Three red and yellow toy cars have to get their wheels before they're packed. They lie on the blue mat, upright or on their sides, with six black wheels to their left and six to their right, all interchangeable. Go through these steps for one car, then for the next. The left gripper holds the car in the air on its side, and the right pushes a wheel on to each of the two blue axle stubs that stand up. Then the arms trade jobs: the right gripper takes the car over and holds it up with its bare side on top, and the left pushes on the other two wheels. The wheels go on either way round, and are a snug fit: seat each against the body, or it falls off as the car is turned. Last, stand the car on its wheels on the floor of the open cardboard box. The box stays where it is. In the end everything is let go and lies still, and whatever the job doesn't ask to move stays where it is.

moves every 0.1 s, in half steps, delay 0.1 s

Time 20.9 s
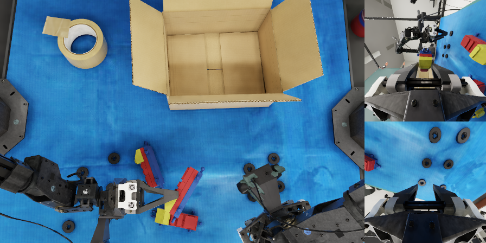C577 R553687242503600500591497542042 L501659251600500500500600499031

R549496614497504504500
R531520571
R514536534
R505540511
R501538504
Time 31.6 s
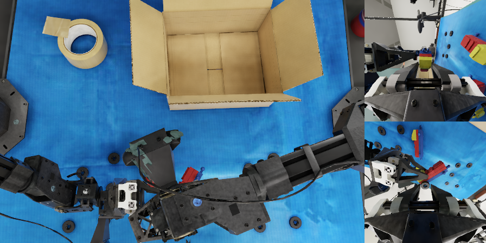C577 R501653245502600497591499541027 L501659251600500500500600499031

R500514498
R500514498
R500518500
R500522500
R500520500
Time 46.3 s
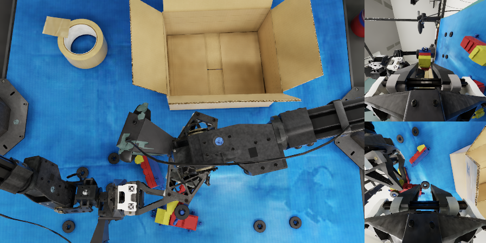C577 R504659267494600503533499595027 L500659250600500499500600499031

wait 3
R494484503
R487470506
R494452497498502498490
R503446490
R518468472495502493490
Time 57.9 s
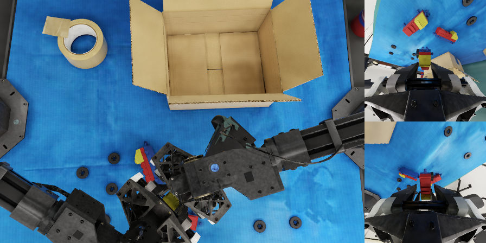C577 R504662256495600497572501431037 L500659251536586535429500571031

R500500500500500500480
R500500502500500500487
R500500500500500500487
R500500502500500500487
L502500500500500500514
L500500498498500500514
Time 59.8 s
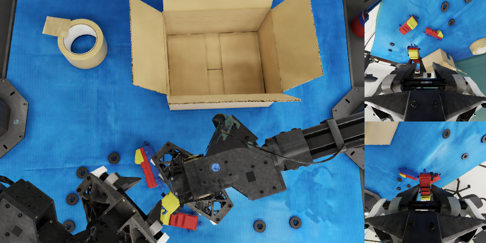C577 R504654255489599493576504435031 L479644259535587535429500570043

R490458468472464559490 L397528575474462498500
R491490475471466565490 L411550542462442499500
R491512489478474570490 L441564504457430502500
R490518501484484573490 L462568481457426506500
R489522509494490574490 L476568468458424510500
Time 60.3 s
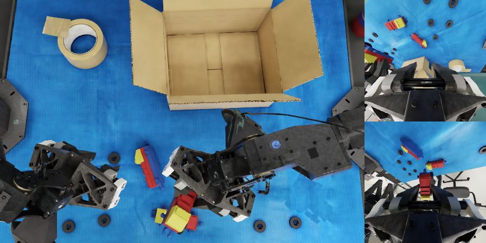C577 R503652250450582472581532451031 L465651264526594522407517533043

R489524509500494573490 L479574465462422515500
R491526507511498570490 L481584463465420519500
R494528503519500569490 L481590463469418522500
R497526504531502569490 L482614469475426523500
R498528518537512568490 L481634473479434521500
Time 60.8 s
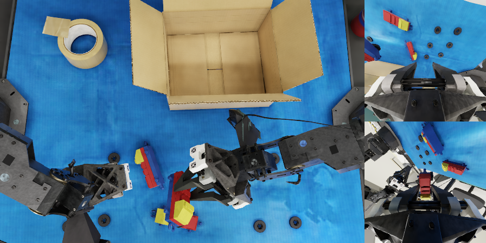C577 R501655253412542478547580462031 L462669255506600503407507464043

R496538532544522560490 L486636486488460515500
R495538534553524558490 L489628494495482509500
R499536524552524547490 L490602503499494506500
R502532512547520541490 L489578505501496504500
R503528505537516527490 L489560507
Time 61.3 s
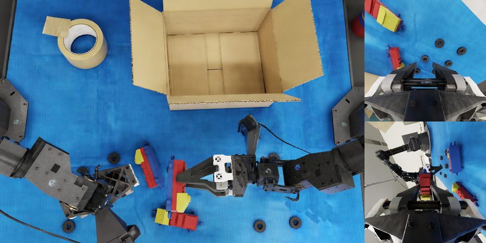C577 R500659259400510501509599488031 L462689253503600499412502453043

R502526500528512518490 L489552507
R502522498517506508490 L487536506
R499514496510502503490 L487524506
R497512495 L487516506
R497512494 L487516506
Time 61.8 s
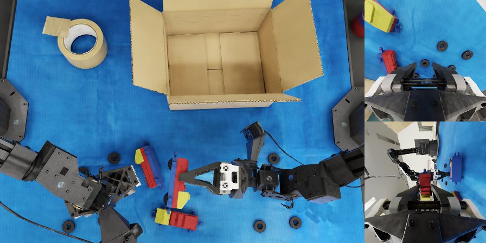C577 R501660260400501507501600499031 L462694253503600499412502453043

R497512494 L487514506
R497512494 L487514506
R499506494 L489510505
R499502496 L495506503
L498504502
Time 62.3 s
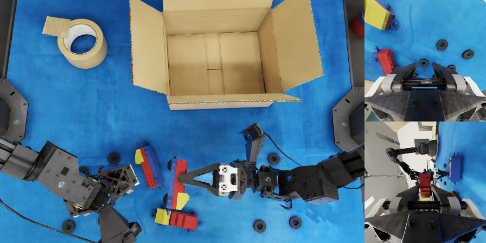C577 R500662260400502507502600501031 L461695254501600500412501453043

hold
hold
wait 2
L500500500498500500473
L500500500500500500473
L500500502500500500483
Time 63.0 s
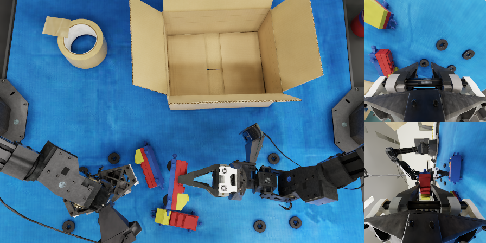C577 R500662259400502507502600501031 L461696254501600500412501452027

L500498502500500500490
L502498500500500500490
L500498500500500500490
L500472500
L502444500
L510396499
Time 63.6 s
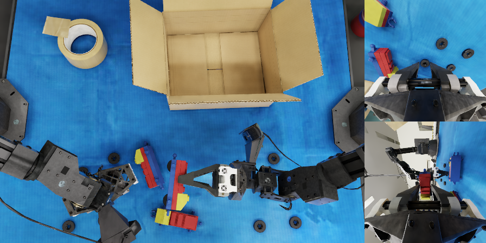C577 R500662260400502507502600501031 L459693254498600501412499452027

L521360497499498496490
L534344503499492496490
L546340506499488496490
L573356516500478498490
L596368523500472498490
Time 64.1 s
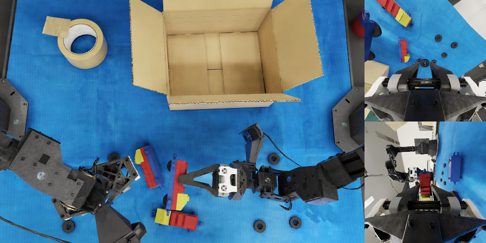C577 R500662260400502507502600501031 L467664256498600502416499446027

L619404532503468496490
L632434538503464496490
L626458535503468494490
L613470529501474494490
L578490519501484494490
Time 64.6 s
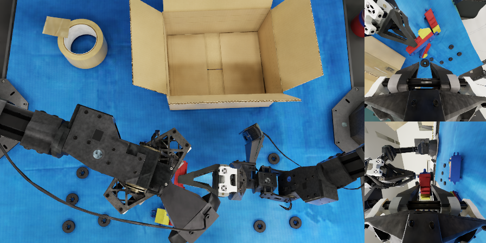C577 R500662260400502507502600501031 L492651263498600503431501427027

L549506509499492494490
L526504502
L515494496
L510486497
L508486497
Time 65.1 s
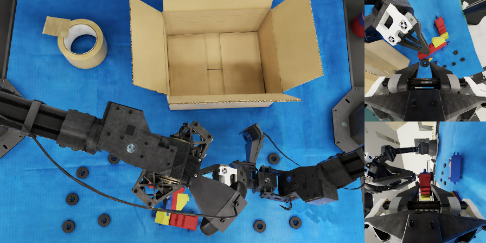C577 R500662259400502507502600501031 L497653265499600503434502425027

L508486497
L506488497
L504490499
L504492499
L502492500
L502494500
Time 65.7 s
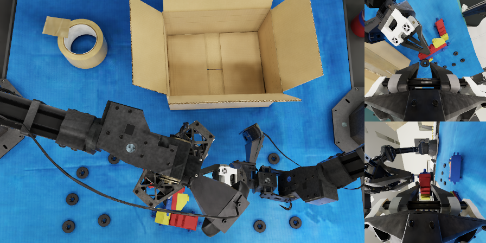C577 R500662259400502507502600501031 L498652264501600503434503425027

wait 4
L498504502
L497510504
L495514507
L493514507
L493508507
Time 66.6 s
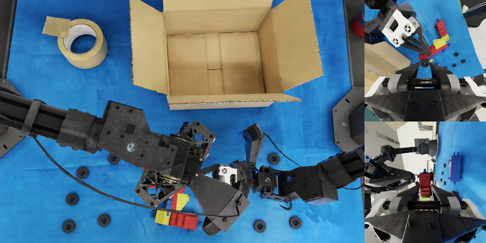C577 R500662259400502507502600501031 L499654265502600503434503425027

L493502505
L494500503
L494498503
L494498503
L494500501
hold
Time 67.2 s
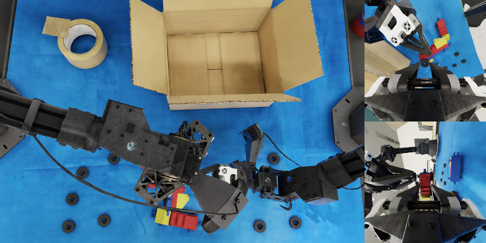C577 R500662259400502507502600501031 L498654265501600503434503425027

hold
hold
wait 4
L500506498
L500512498
L500514498
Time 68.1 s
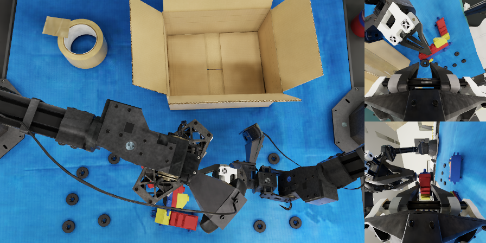C577 R500662259400502507502600501031 L498655265501600503434503425027

L500516500
L500516500
L500516500
L500512498
L500508500
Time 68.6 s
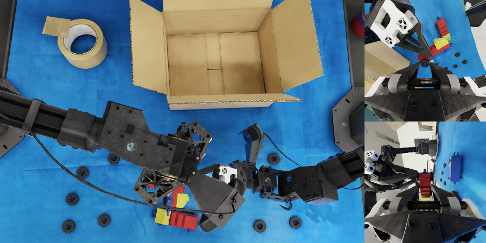C577 R500662260400502507502600501031 L498657265502600503434503425027

L500504500
L500506500
L500506500
L500506500
L500504500
L500504500
L500504500
L500504500
L500504500
L500504500
L500504500
L500506500
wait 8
L500502500500500502518
L498502500500500502518
L500498500500500500513
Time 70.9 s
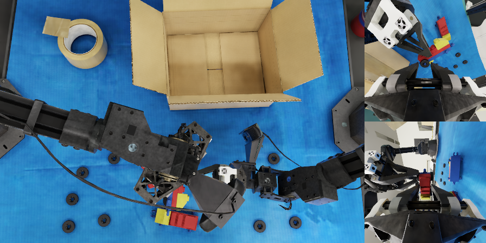C577 R500662259400501507501600501031 L498659265500600503434502425042

L502492498
L500492498
L502492500
L502492500
L504470499
L505448497
L482426481
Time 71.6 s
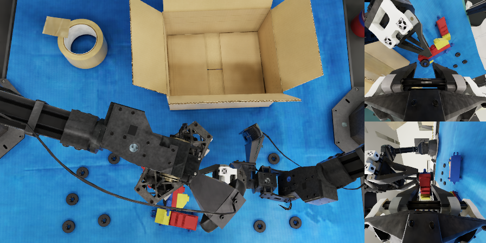C577 R500662259400502507502600501031 L498655265500600503434502425043

L458414466
L420448437500498498500
L389490412
L378540405498498500500
L379570411498496500500
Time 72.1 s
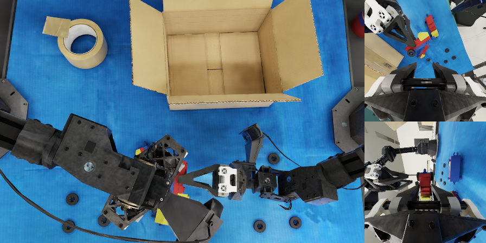C577 R500662259400502507502600501031 L482649253500600503437503423043

L387590422496494499500
L391600427496494499500
L407618439
L422630449498498500500
L451630471
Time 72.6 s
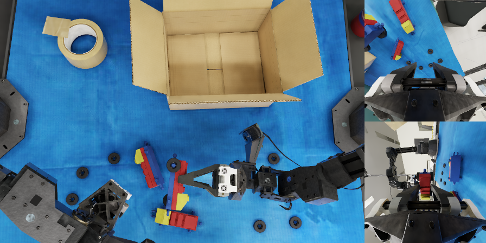C577 R500662259400502507502600501031 L460674237502600499441501420043

L473632488
L486610500
L490586503
L489564505
L489554505
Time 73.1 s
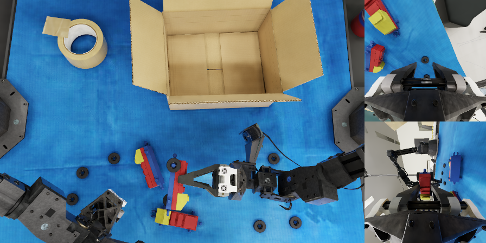C577 R500662259400502507502600501031 L459691236502600499441500420043

L489536505
L489522505
L487516506
L487514506
L487514506
L489514507
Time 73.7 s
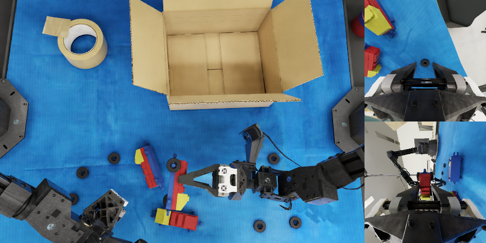C577 R500662259400502507502600501031 L459694236502600499441500420043

L492510503
L494506501
L496504499
hold
hold
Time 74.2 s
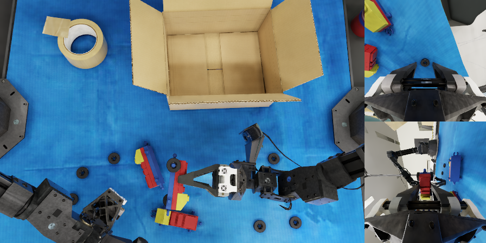C577 R500662259400502507502600501031 L458695236501600500441500419043

hold
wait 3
L500498500500500500473
L500500500500500500473
L500500500500500500483
L500500500500500500490
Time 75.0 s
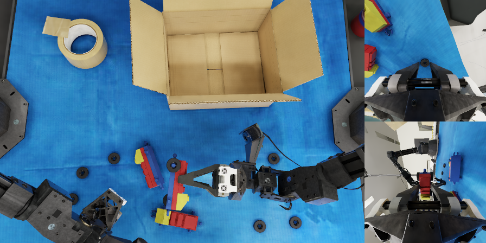C577 R500662259400502507502600501031 L458695236501600500441500420027

L500500502500500500490
L500500502500500500490
L500472502
L500446502
L508396501498498500490
L521358497497494495490
L538338501497484495490
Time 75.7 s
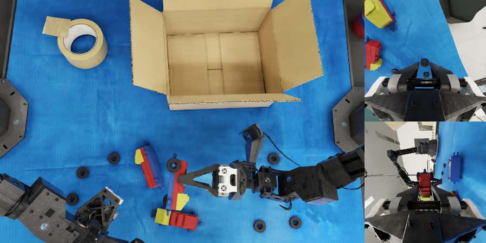C577 R500662259400502507502600501031 L457680237498600502442501419027

L551336509499476496490
L580352523501460496490
L603368532501446496490
L626402541501436494490
L637430549503430494490
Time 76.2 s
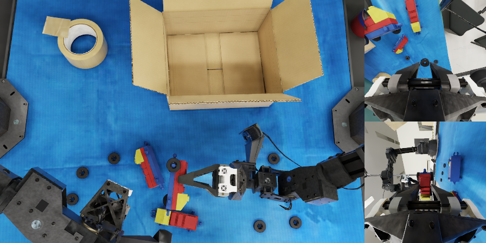C577 R500662259400502507502600501031 L476654242498600503476502403027

L629456546501438494490
L613468542501446492490
L581488527499468492490
L554502517499484494490
L529500508499494496490
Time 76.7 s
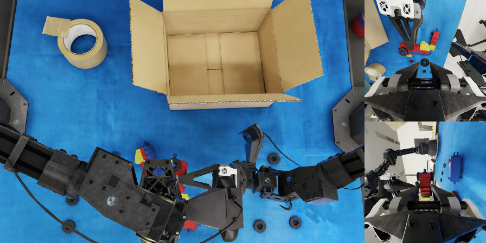C577 R500662259400502507502600501031 L494653248499600503505503400027

L517492506499496496490
L511486506
L509486505
L509486505499498494490
L509486505
L509486505
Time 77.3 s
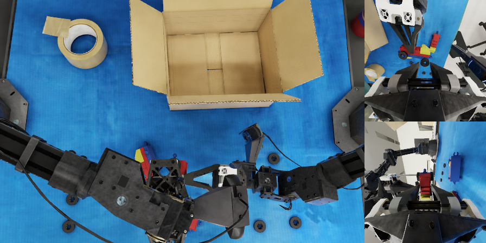C577 R500662259400502507502600501031 L495653248500600503506503400027

L505488505
L504488503
L500492502
L500494500
L500494500
L498494500
L500496500
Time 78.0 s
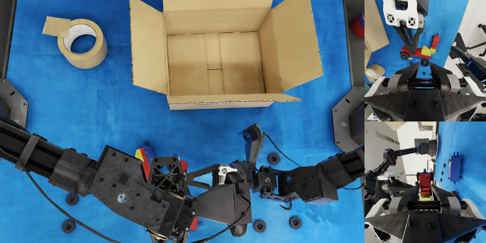C577 R500662259400502507502600501031 L496652248501600503506503400027

hold
hold
hold
L500508500
L500514500
L498512500
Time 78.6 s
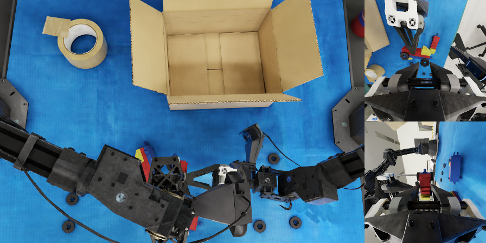C577 R500662259400502507502600501031 L496653248502600503506502400027

L496510499
L496506501
L496506501
L496506501
L496506501
L498510500
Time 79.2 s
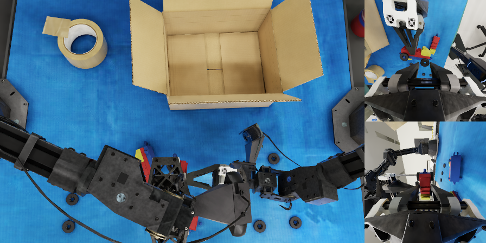C577 R500662259400502507502600501031 L496653248502600503506503400027

L498514500
L498518500
L498520500
L500518500
L500520500
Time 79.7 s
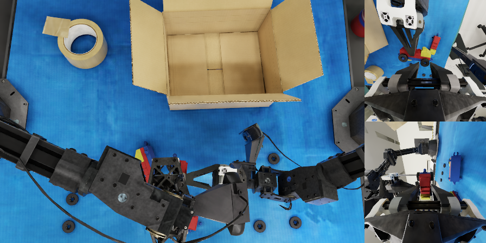C577 R500662259400502507502600501031 L496656248502600503506503400027

L500518500
L500512500
L500510500
L498510500
L500508500
L500508500
L498508500
L498508500
L500506500
L500506500
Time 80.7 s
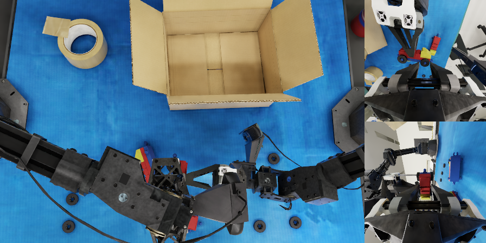C577 R500662259400502507502600501031 L496657248502600503506502400027

L498506500
L498506500500500502518
L500504500500500502518
L500504500500500502513
hold
hold
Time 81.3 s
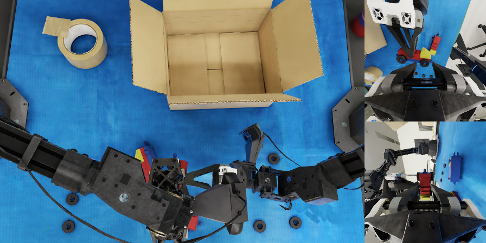C577 R500662260400502507502600501031 L496658248501600503506503400043

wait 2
L504476501
L506454499
R507476495495494495490 L476426501500500500500
R512450489491488493490 L443412502502498500500
R524406489488478486490 L394424506
R532382490489470480490 L358446505
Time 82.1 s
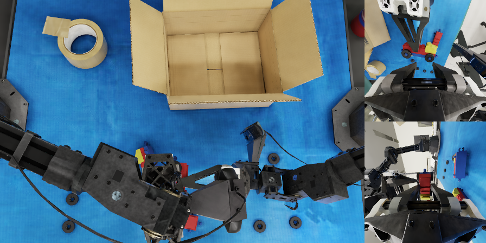C577 R502653256400505499505600495031 L488648251497600505509505400043

R534372515496468473490 L356472503499504496500
R536376533504470470490 L370484505497504494500
R530412577515482462490 L405490503497504494500
R524436608522490457490 L431492501497504494500
R515474639524500445490 L462496499
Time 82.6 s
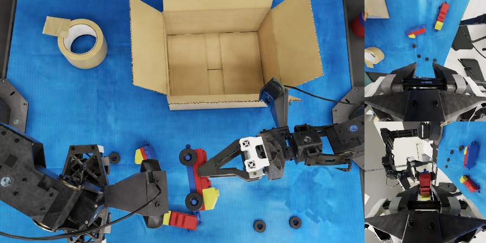C577 R509628266406529480529596501031 L463645252500600503507503400043

R513496657525508435490 L480496497
R511514669526512425490 L491496495
R509520671523512420490 L493496495
R509532669516512415490 L493496495
R510534665512512413490 L495496495
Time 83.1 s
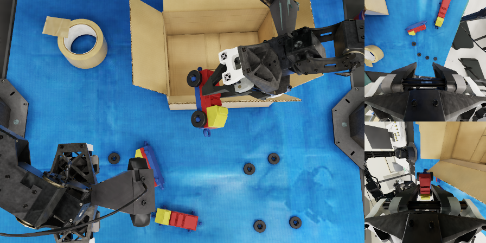C577 R513629301435575494575566511031 L462645252501600503507503400043

R509532644505512422490 L497496495
R507528624501510434490 L496498497
R504520587498508453490
R504514563498506467490
R502508533498502482490
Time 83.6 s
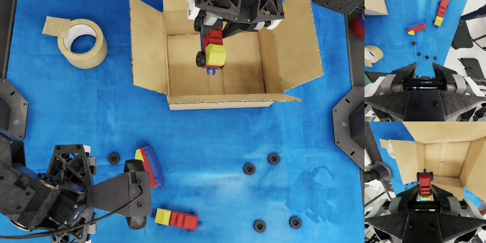C577 R515634326475597499597525506031 L461644252501600503506503400043

R498506514497500492490
R497504506
R497502504
R497504504
R499504506
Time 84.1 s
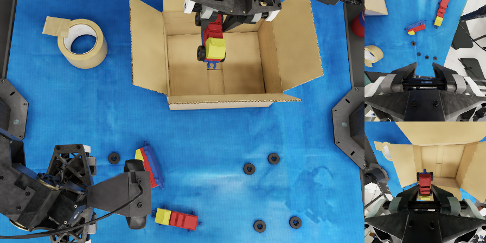C577 R515634326477597499597523506031 L461644252501600503506503400043

R499504504
hold
hold
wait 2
R496530501 L486504502497512494500
R494558501 L471510504491524489500
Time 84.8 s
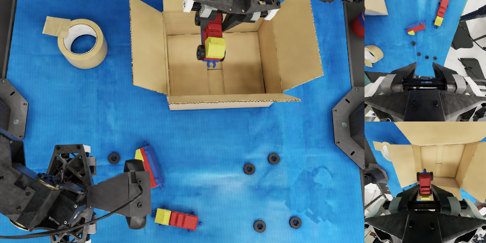C577 R514635327477597498597523506031 L460645252502600503505502400043

R492612501 L448516509487544476500
R492646501 L434522509482558467500
R490660499 L426524508481564459500
R492660499 L426528508484562457500
R495636495 L436526508487552460500
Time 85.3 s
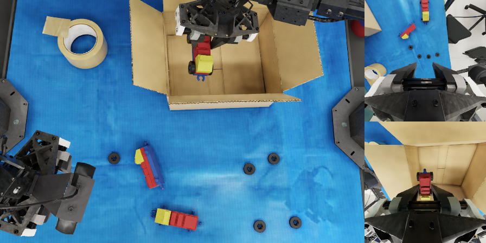C577 R511666328476597499597524505031 L445648255528595483459496409043

R499610496 L447524507489544464500
R499588494 L463520503491532475500
R499576494 L476516501494522483500
R501566492 L490514499499512492500
R503556492 L496510497
